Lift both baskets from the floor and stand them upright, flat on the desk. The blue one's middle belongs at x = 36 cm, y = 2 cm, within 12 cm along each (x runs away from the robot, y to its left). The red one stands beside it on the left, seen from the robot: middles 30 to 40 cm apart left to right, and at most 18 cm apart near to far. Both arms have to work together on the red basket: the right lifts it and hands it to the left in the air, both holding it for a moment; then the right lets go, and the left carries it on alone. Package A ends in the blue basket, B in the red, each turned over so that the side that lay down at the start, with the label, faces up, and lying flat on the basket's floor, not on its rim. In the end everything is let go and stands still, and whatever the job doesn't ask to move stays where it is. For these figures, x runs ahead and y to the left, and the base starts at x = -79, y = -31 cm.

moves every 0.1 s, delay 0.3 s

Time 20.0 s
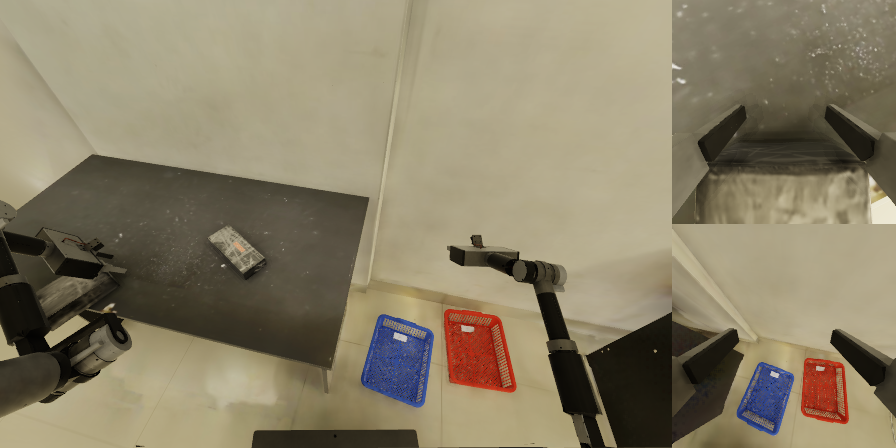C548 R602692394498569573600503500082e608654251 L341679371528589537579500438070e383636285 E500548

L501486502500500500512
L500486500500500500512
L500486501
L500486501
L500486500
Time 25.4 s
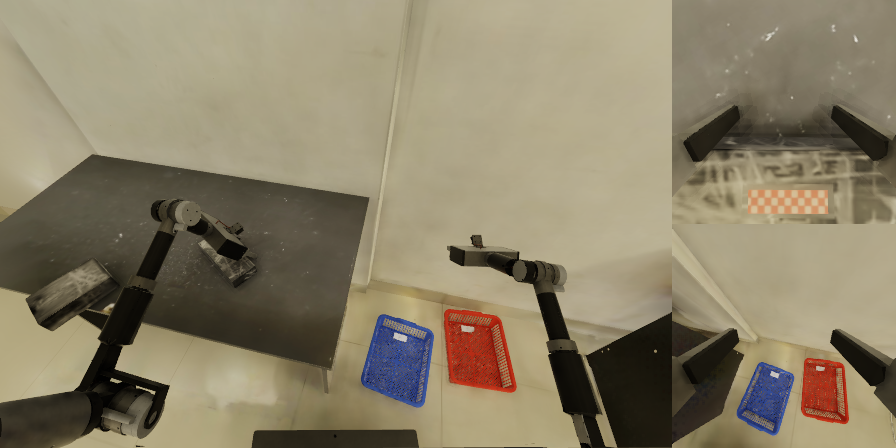C548 R602692394498569573600503500082e608654251 L429683387532588534571501430081e397645277 E500548

L490501490
L490501490
L490501490
L491500491
L490500491
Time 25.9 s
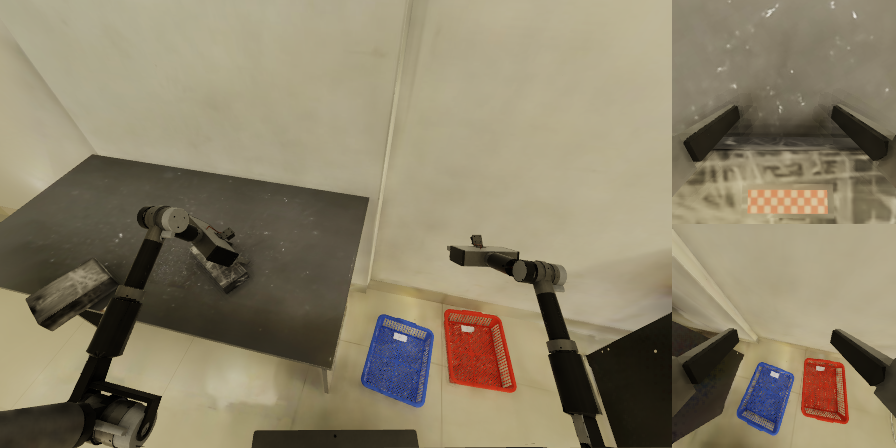C548 R602692394498569573600503500082e608654251 L424684382532588534571501430081e394647272 E500548

L490501490
L490501490
L490501490
L490500490
L491500491
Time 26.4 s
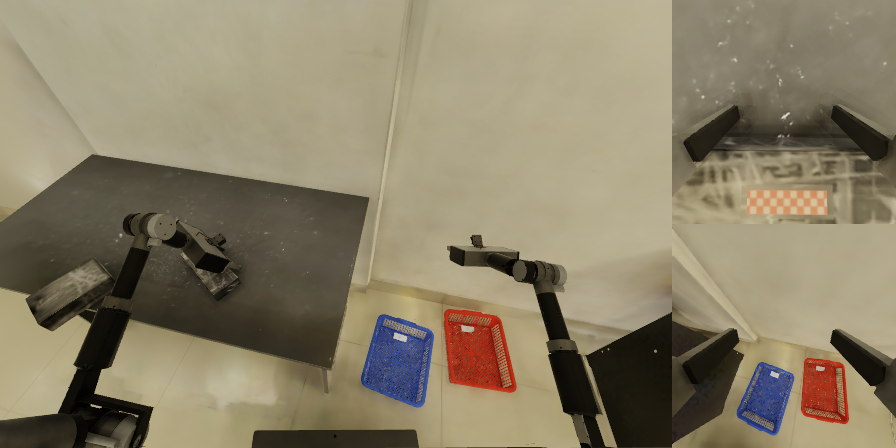C548 R602692394498569573600503500082e608654251 L419684376532588534571501430081e392649268 E500548

L491500491
L490500490
L490501490500501500500
L490501490
L490500489500501500500
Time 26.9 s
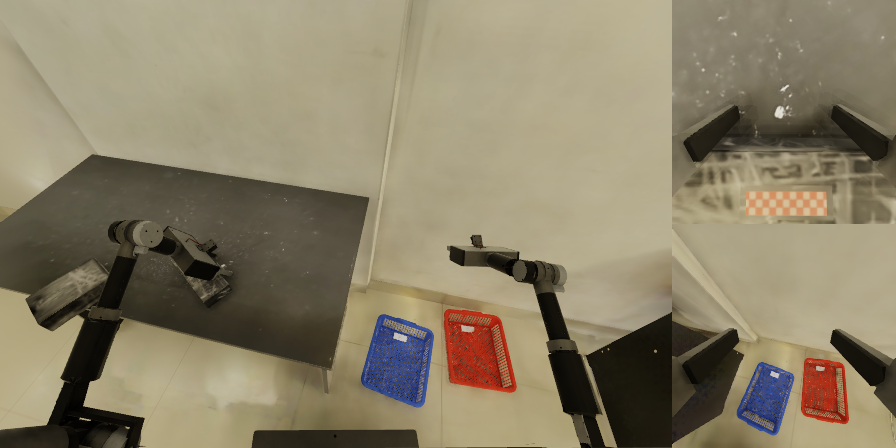C548 R602692394498569573600503500082e608654251 L414684371532588534571501430081e389650263 E500548

L490500490
L490501490500501500500
L491500490
L490500490500502500500
L490501490
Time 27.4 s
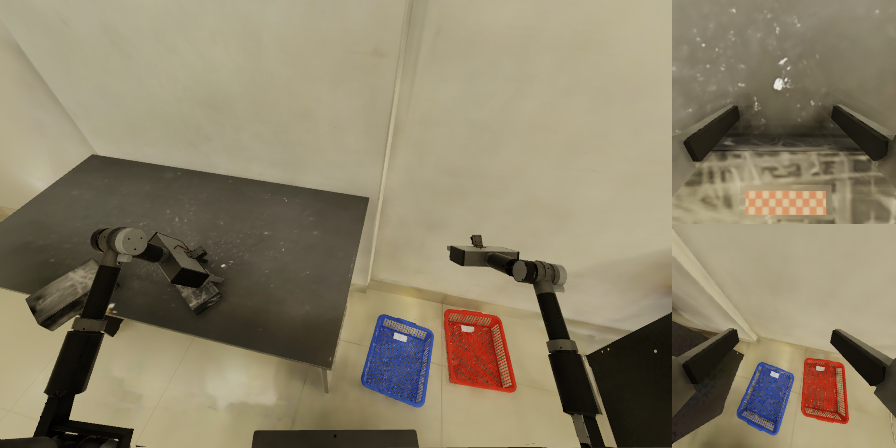C548 R602692394498569573600503500082e608654251 L409684366534588533570501428081e385651258 E500548

L490501490500502500500
L490500489
L490500491500501501500e501501494
L491500491500502500500e502501495
L491500491
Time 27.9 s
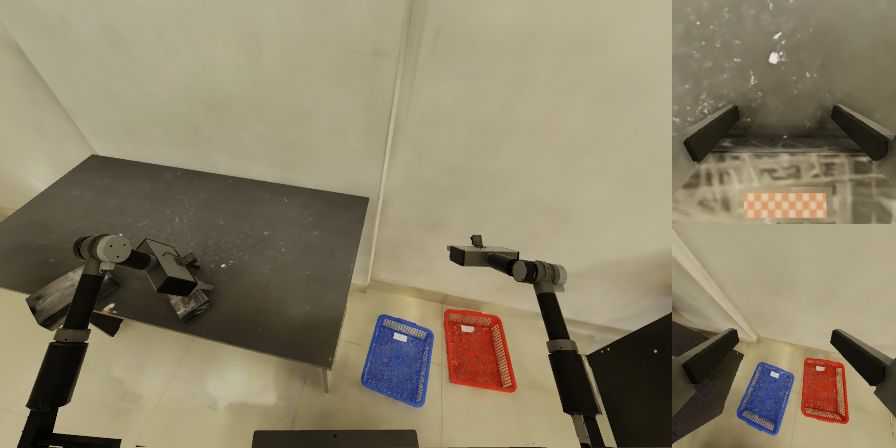C548 R602692394498569573600503500082e608654251 L404684360535588532567500426081e382651254 E500548

L489500491500502500500
L490500490
L489500490500502501500
L491501491
L490501492499501500500
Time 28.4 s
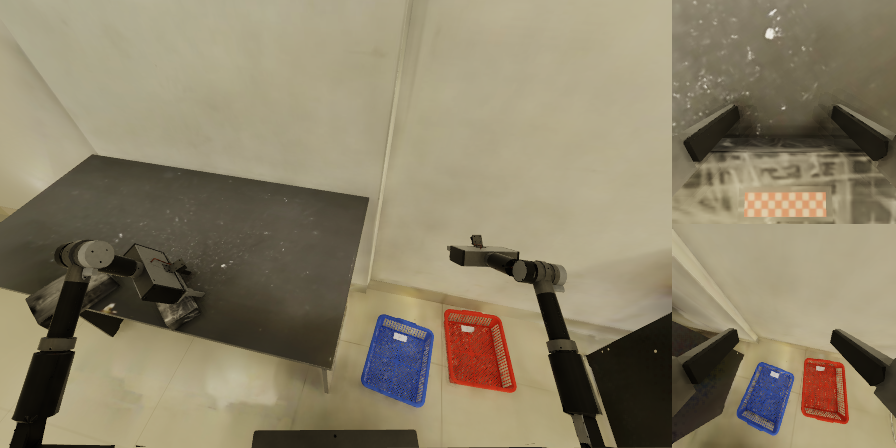C548 R602692394498569573600503500082e608654251 L400684355536588531564500423081e380652251 E500548

L490500491499502500500
L489500491e500501494
L489500490500502500500e501501493
L490500491
L490500492500501500500
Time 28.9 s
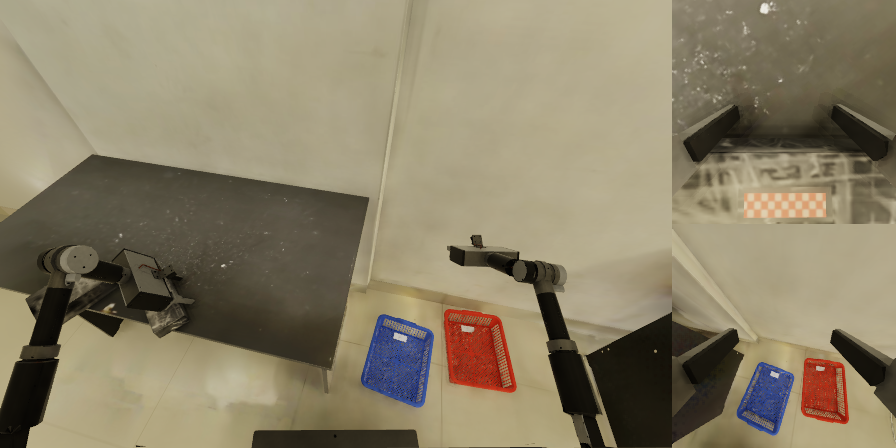C548 R602692394498569573600503500082e608654251 L394684350536589529562500421081e377651247 E500548

L490500492500502500500
L489500491
L492500493500501500500
L498495498
L502489502e507501508
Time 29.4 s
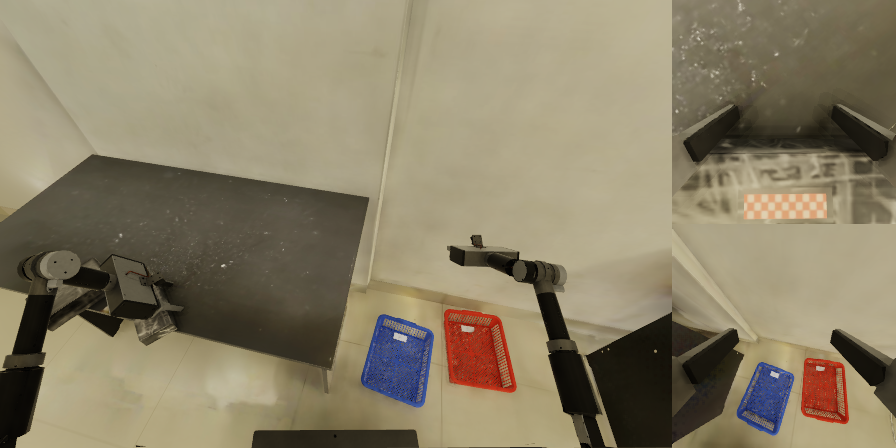C548 R602692394498569573600503500082e608654251 L389684345538588528559500419081e376651245 E500548

L503486503e509501510
L504485504
L503486504
L503487503
L504487503
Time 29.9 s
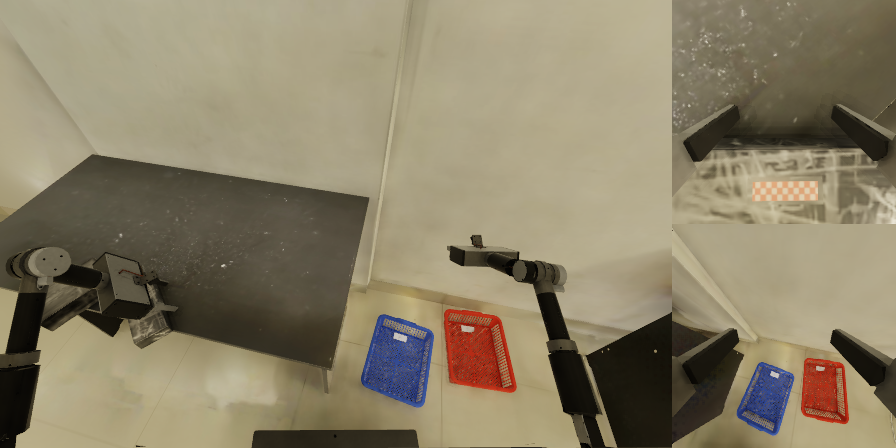C548 R602692394498569573600503500082e608654251 L389679345538589527558500419081e376651247 E500548

L502486502
L500485501e507499510
L500486501e509500510
L501485502
L500486501
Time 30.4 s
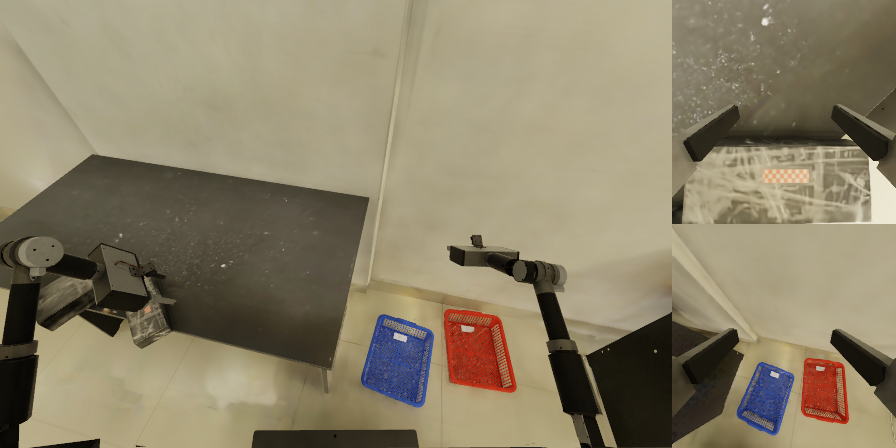C548 R602692394498569573600503500082e608654251 L390672346538589527558500419081e377650251 E500548

L500493501
hold
hold
hold
L496500502e499499500
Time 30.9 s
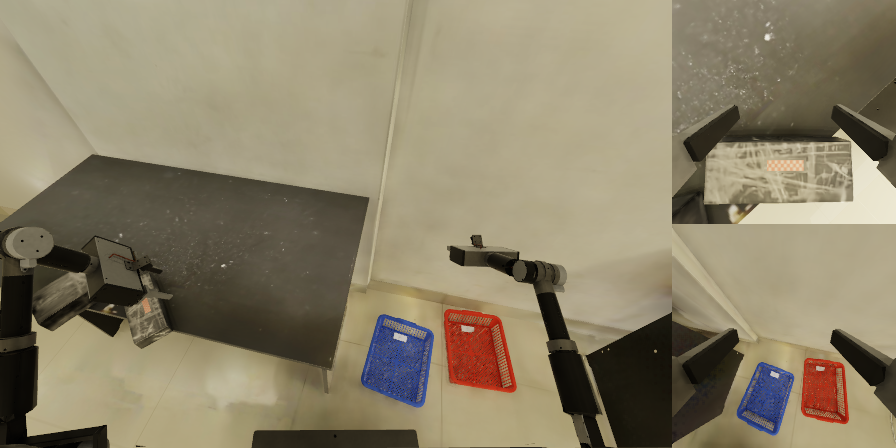C548 R602692394498569573600503500082e608654251 L390667346538589527558500419081e378650254 E500548

L485501507502498497500e496498501
L470501514504495494500e492497501
L455499519505492492500e489495503
L445495522508490489500e487494505
L437491522511488487500e487493505
L430487520513486487500e487493506
